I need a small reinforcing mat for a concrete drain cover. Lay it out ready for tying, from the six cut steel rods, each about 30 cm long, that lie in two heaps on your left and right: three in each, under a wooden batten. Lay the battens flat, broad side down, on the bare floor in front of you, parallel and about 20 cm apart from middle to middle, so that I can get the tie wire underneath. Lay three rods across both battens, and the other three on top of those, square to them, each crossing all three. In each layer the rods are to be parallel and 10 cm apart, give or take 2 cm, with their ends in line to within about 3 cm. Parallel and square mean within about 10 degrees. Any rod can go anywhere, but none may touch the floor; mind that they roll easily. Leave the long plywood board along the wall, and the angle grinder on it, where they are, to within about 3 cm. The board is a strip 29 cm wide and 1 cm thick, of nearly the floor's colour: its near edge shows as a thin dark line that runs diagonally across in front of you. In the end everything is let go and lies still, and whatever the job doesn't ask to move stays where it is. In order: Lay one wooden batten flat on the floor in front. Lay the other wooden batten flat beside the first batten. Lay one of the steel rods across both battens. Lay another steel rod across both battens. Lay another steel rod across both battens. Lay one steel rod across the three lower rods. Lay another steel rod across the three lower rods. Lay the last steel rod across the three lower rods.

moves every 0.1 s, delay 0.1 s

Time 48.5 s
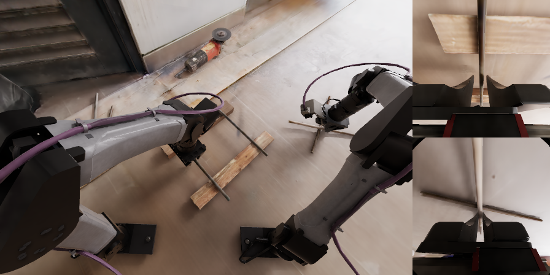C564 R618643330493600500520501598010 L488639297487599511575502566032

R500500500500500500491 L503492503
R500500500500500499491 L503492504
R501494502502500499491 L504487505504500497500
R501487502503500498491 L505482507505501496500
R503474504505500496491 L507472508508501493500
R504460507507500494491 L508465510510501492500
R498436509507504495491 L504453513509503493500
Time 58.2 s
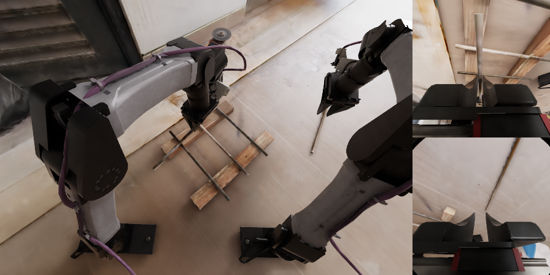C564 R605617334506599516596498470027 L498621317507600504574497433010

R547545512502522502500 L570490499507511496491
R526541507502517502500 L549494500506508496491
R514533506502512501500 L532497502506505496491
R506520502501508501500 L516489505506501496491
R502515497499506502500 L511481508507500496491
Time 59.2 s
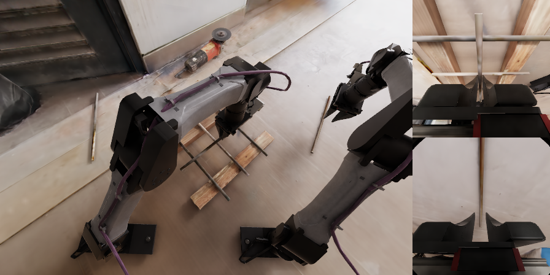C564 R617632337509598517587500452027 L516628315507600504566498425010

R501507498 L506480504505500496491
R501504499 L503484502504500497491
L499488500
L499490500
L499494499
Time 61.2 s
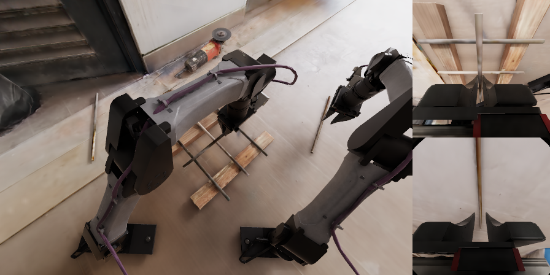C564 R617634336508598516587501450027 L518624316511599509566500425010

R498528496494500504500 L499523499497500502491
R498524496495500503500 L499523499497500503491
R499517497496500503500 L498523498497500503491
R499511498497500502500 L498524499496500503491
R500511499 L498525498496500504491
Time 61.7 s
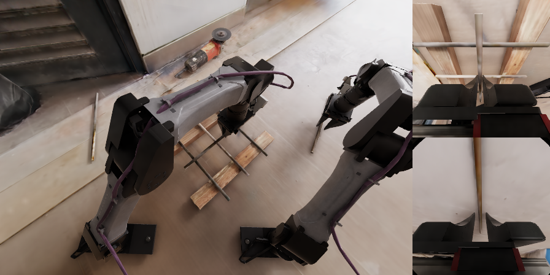C564 R616644334503600508586501450027 L518627316511599509566500425010

R501505501 L498522498496500504491
R501504501 L498522498496500504491
R501504501 L498521498496500503491
R501504501 L498520498496500503491
R501504501 L498519498496500503491
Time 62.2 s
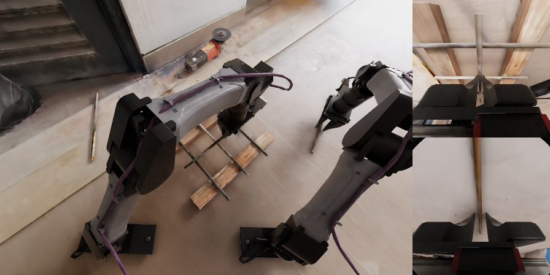C564 R616644334503600508586501450027 L518629316510599509566499425010

R501504501 L498516498497500503491
R501504501 L498509498
R500504501 L499503499
R500504500 L499503499
R500504500 L499503499
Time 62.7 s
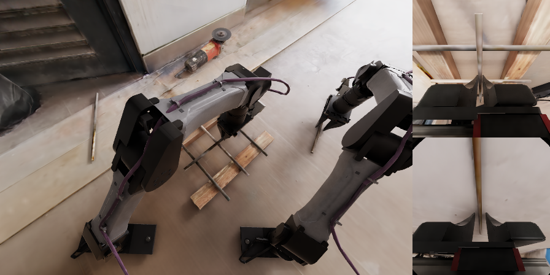C564 R616644334503600508586501450027 L518632316508599506566499425010

R500504500 L499503499
R500504500 L499503499
R500504500 L499503499
R500504499 L499502499
R499504499 L499502499
R499504499 L499502499
R499504499 L499502499
R499504499499500501472 L499502499499500500523
R499504499499500501472 L499502499499500500523
R496504500499499502489 L499501500499500500518
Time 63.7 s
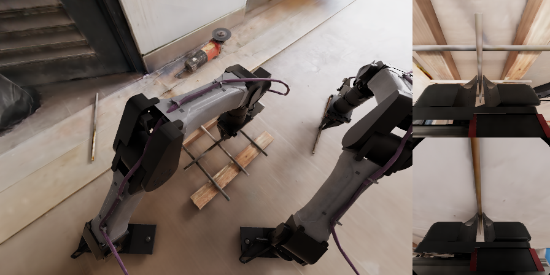C564 R618644334504600508586500449010 L517634315507600505566499425031

R494504500499499502491 L502497502
R495504500500499501491 L502497503
R495504500500499501491 L502497503
R495498501 L502490504502500498500
R496492502502499500491 L503483504504500497500
R498481504504499498491 L504470505506500495500
R499471506506499497491 L505457507508500492500
R498451508506500497491 L488443509508495492500
R498430511507501496491 L471431511508490491500
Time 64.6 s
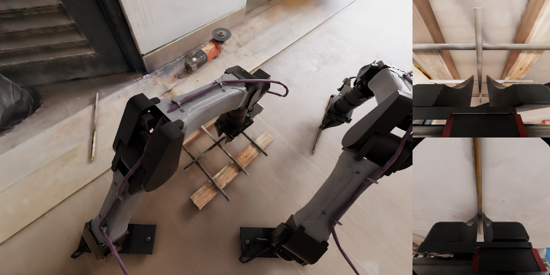C564 R617644334504600507586501449010 L517631315509599507566499425032

R486413508508503496491 L447439512508485492500
R475412505509505494491 L426457511506480494500
R451426489506506496491 L417477508504479496500
R438432483508507495491 L418487505503480497500
R431444474508508495491 L419489503503481498500
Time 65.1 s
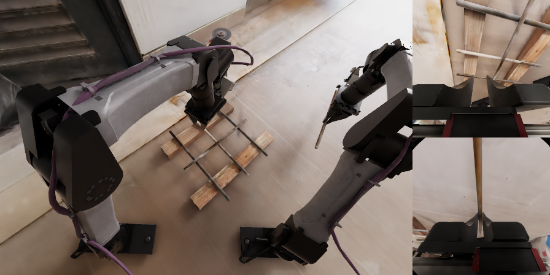C564 R605626331502600506584502445010 L489617320511598515583500444032

R430456468507509496491 L420488503504481498500
R431467464506509497491 L420487504505482498500
R432472463505510497491 L420488504506483498500
R433473463506510497491 L421489503506484499500
R434473464507511496491 L421490502506485500500
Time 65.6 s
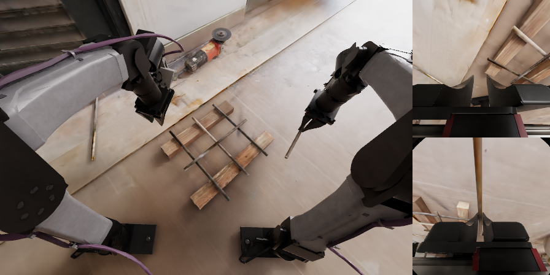C564 R575621316502600506580502440010 L454617323505598520596501473032

R434475465507511497491 L422490502506485500500
R435478465507511497491 L422490503506485500500
R436481465507512498491 L422492503505485501495
R436483465508513499491 L423493504505485501495
R438487465508513499491 L424500508506485501500
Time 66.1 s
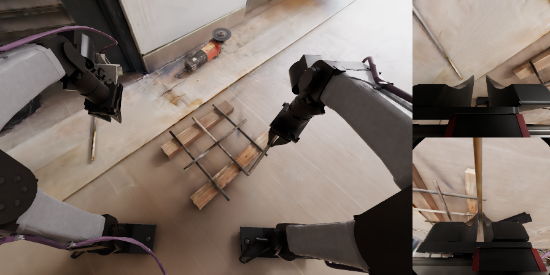C564 R546618302502600506576502435010 L419616324497597523600503501027

R438491465508514500491 L423507512506485501500
R448499470508514500491 L437519510505487500500
R456505475508514501491 L449527509505488500500
R474508484507512500491 L471526507504493499500
R487508490507510500491 L488525502502496498500
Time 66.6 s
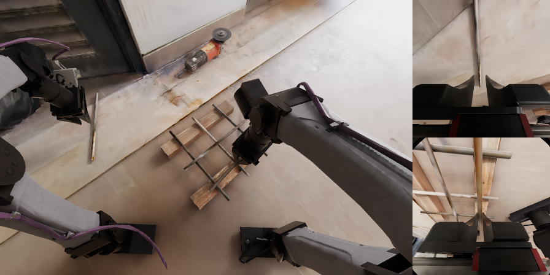C564 R522623290502600507570504428010 L393626329489596527597505522027

R497501496507507499491 L499517498
R502494498506504499491 L502510497
R503489500507502499491 L502503498
R503489501507501499491 L501502498
R503489500507501499491 L501502498
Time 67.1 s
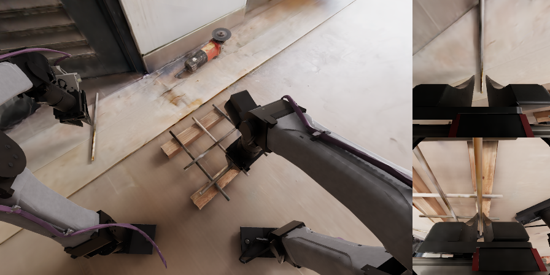C564 R521626289502600507565504424010 L392630329490596527597504523027

R503488500507500499491 L501502498
R502489500506500499491 L501501498
R502492500504500499491
R502497499
R501499499
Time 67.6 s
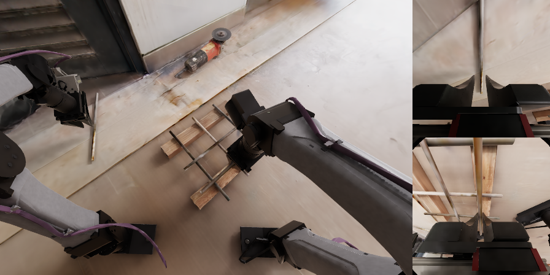C564 R522624289503599514565508424010 L392631328491596527597502523027

L500498500
L500498500
L500498500
L500497501
L500497501
R500506499499500500491 L500504498499500500500
R500513498497500500491 L501511496497500499500
R500520497496500499491 L502518494495500497500
R499524497495500499491 L502524493493500497500
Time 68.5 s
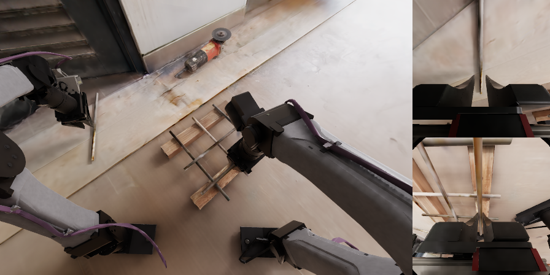C564 R522626288504599513565507424010 L393632327492596526597502523027

R500523496495500498491 L503527493492500496500
R499519496495500499491 L503527493492501496500
R499516497496500499491 L502521494494501497500
R499516498496500499491 L502517495495501498500
R499513498497500499491 L502513496496500498500
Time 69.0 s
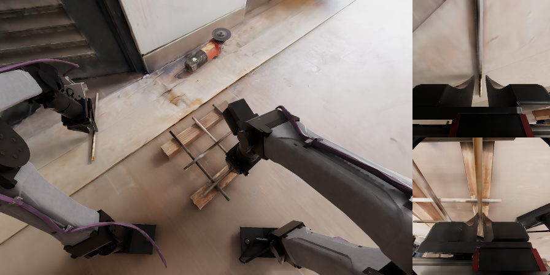C564 R522632287506599509565503424010 L393638326495598520597500524027

R499509499 L502511496496500498500
R499506499 L501510497497500499500
R499506500 L501509497497501499500
R499506500 L501508497497501499500
R499506500 L501508497497501499500
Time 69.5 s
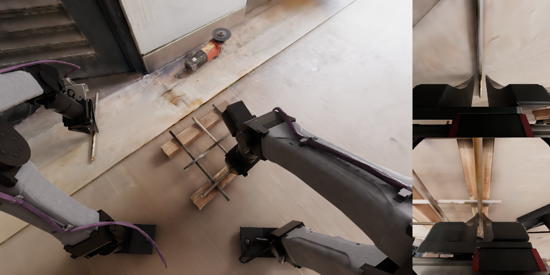C564 R522633287506599508565502424010 L393639326495598519597500524027

R500505499 L501507498
R500505499 L500504499
R500504499 L500501499
R500504499
R500504499
R500504499
R500504499
R500504499
R500504499
R500504499
R500504499498500500523 L500501500499500500473
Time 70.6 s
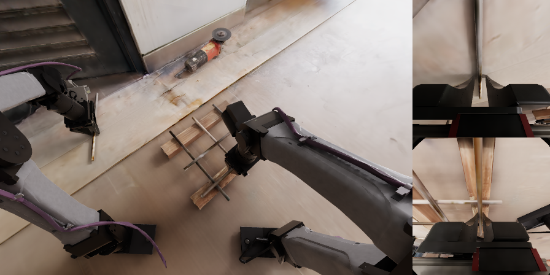C564 R522633287506600508565502424010 L394641325496598518597499524027

R500504499498500500523 L500501500500500500473
R500503499498500500518 L499501501500500501489
L498501500500500501492
L498501500500500501492
L499501501500500501492
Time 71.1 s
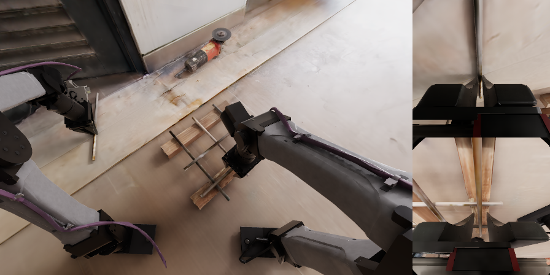C564 R522634287506600506565501424032 L394641325497598518597499524010

hold
R499494501502500502500 L499495502502500501491
R499490502504500503500 L498489503503500502492
R498483504507500504500 L497477506506500503492
R497478505509499505500 L495465509509500505492
R497470507510499506500 L501443513509506506491
R497463508510499506500 L506422516509512507492
R505453513508499505500 L526414521511518507491
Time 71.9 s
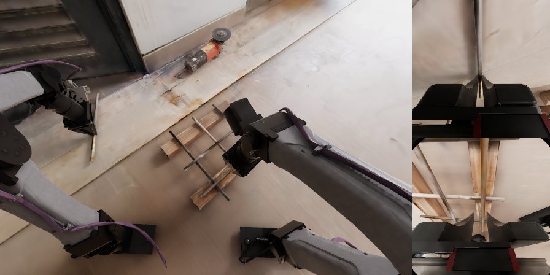C564 R521627287501599515565511425032 L395636322499599513598499521010

R513444520507499504500 L546417527514524507491
R530448524507498502515 L569436519512527504492
R543456523506497500515 L578454512510527502492
R554467518505496498519 L580468505509526500492
R557474516505494497511 L583477496506525499491
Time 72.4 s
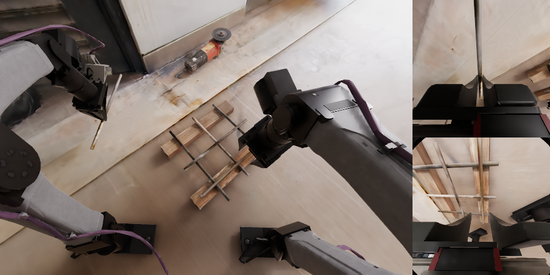C564 R535611294501598518561514422050 L420619328500598520599503485010

R560479513505493497518 L584481493504524498492
R561480512504492496512 L584480493504524497492
R562482511503491495518 L584479492505524497492
R562484512502491495511 L584479492505523496491
R560487511502492495514 L584482493504523496492
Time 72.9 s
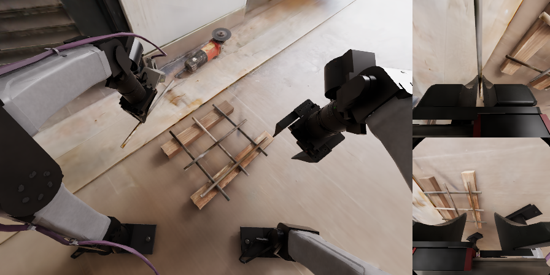C564 R561605298506598521560513421079 L454619325507598516586502449010

R558487511502492495508 L584484496504522495491
R551487510502492496505 L577490501504520495491
R545488509502493497500 L569497500503517495492
R534489507501493497500 L550501501503511495492
R526491506501494498500 L535502504504507495491
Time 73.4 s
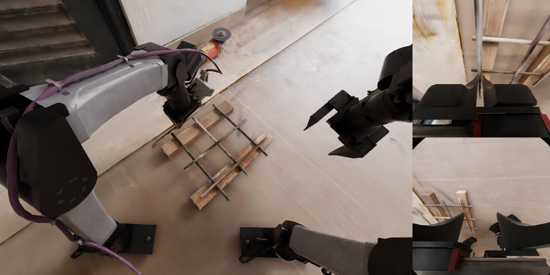C564 R581603301510597521563510423086 L482624321511599511568501427010

R516492505502495499500 L521494506505503495491
R510493504502496499500 L514489505504501495492
R505493503502497499500 L511486503503501495491
R504493504502498499500 L510486503503501495492
R504494504 L511486503504501495492
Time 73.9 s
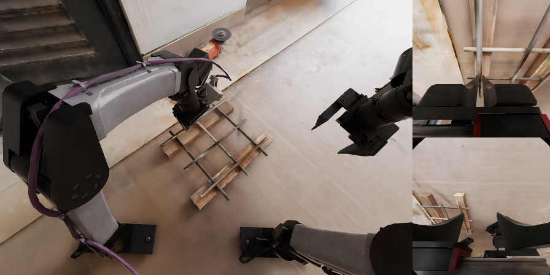C564 R584602301510597521565510425086 L484626322512599512567501425010

R504494504 L511485503504501495491
R503496503 L510486502503501496491
R502498501 L508486502503500496491
L505487503503500497491
L502489502502499498492
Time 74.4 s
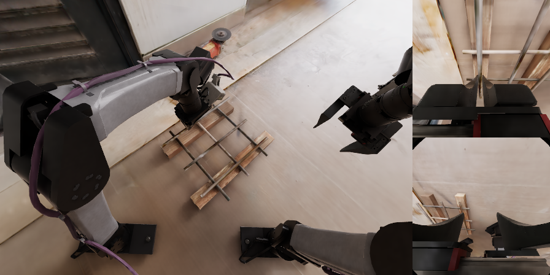C564 R585601302510597523566510426086 L486625322514598513566500425010

L501490502
L501492501
L500495500
L499498499
hold
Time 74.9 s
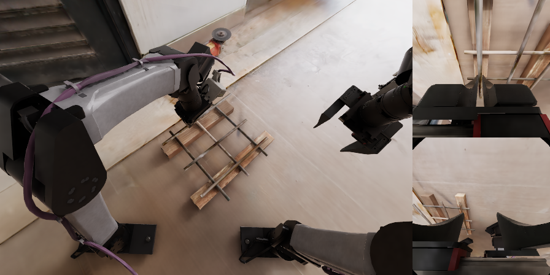C564 R585601302510597523566510426086 L487622323516598515566501425010

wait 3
L500508500
L500514500499500501491
L500522499
L498529496496500503491
L496533492494500504492
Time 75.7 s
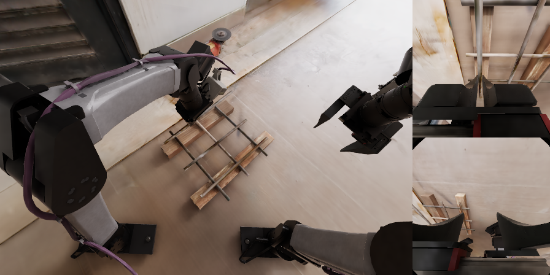C564 R585601302510597523566510426086 L488623325518597518566502425010

L495534490493500505491
L495536491492500505491
L495538491492501505491
L494536491492500505491
L494531490493500504491
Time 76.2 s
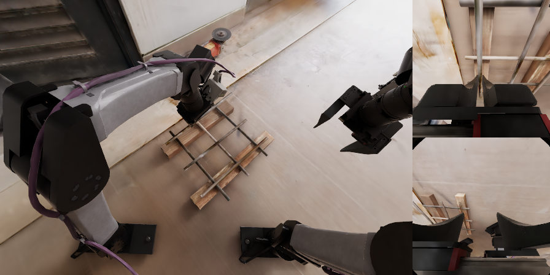C564 R585601302510597523566510426086 L489626325517597517566501425010

L494528490493500504491
L494527490494500504491
L494526490494500504491
L494526490493500504491
L495522492494501504491
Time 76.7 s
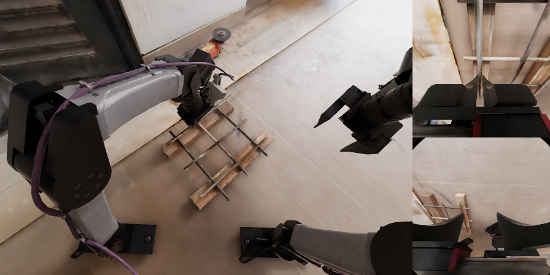C564 R585601302510597523566510426086 L488629324516598515566500425010

L497514495496501503491
L498506497
L499502499
L499502499
L499502499
L499502499
L499502499
L499502499
L499502499
L499502499
L499502499
L499502499
L499502499500500500523
L499502499500500500523
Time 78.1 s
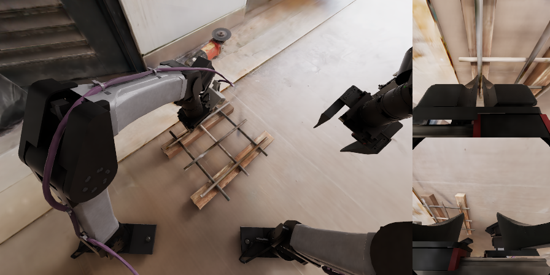C564 R585601302510597523566510426086 L487632323514598512566499425013

L499501499500500500518
L500498502
L501497503
L501497503
L501491503503499499500
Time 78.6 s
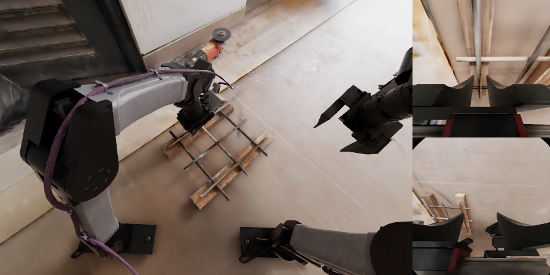C564 R585601302510597523566510426086 L487634322513599510566499425032

L501486503504499498500
L502475505506499496500
L503463506509499495500
L498444507510497495500
L492431507509495495500
L473429507509491497513
L456432507510488498513
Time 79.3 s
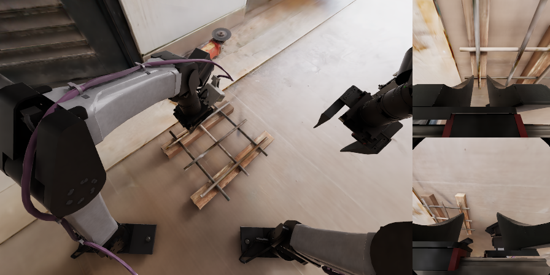C564 R585601302510597523566510426086 L485620320515598513566500425036

L435445501509486500522
L428457497509486501515
L423469490507488504522
L421480483504489506514
L421484482503490507522
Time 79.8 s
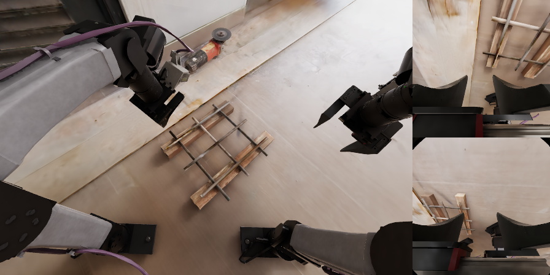C564 R585601302510597523566510426086 L457606318510597522580505440072

L421484481502490507514
L429483483502492507509
L437484485502493507500
L452487487502496506500
L463489489502497505500
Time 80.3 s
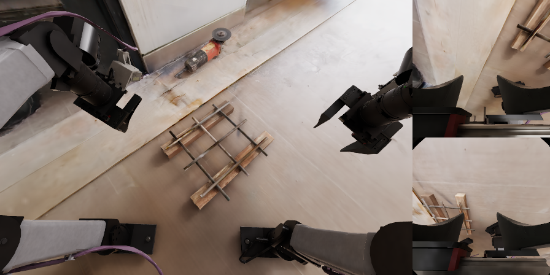C564 R585601302510597523566510426086 L430603313500597523587512452086

L478491491501499503500
L488492493
L494492495
L495492496
L495492496
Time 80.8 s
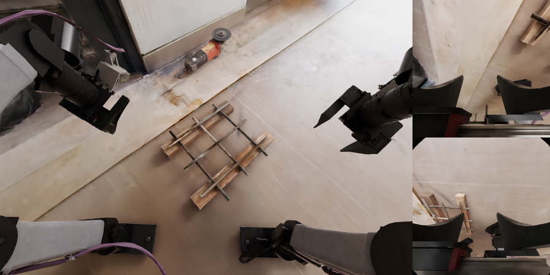C564 R585601302510597523566510426086 L426603312498597522587513452086

L495492496502498501500
L496492497503499501500
L497494498
L498497499
hold
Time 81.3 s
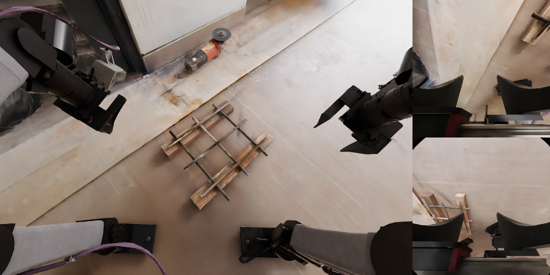C564 R585601302510597523566510426086 L425600311497597525587515453086

hold
hold
hold
hold
hold
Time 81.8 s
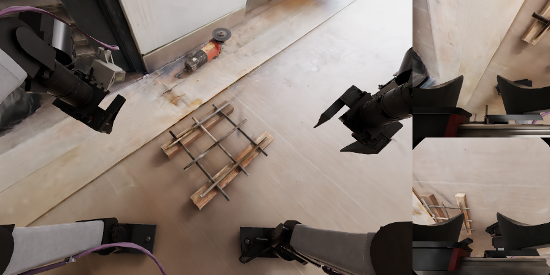C564 R585601302510597523566510426086 L424600311497597525587515453086

hold
hold
hold
hold
hold
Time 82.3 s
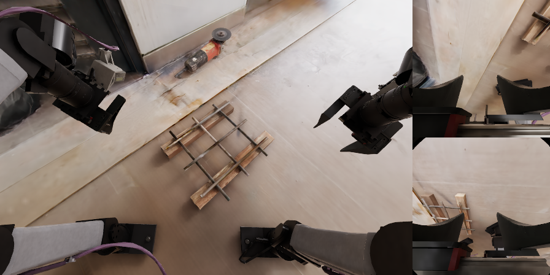C564 R585601302510597523566510426086 L424600311497597525587515453086

hold
hold
hold
hold
hold
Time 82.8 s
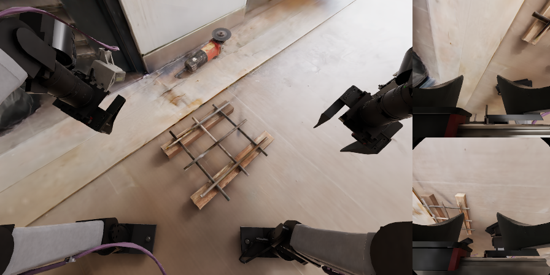C564 R585601302510597523566510426086 L424600311497597525587515453086

done
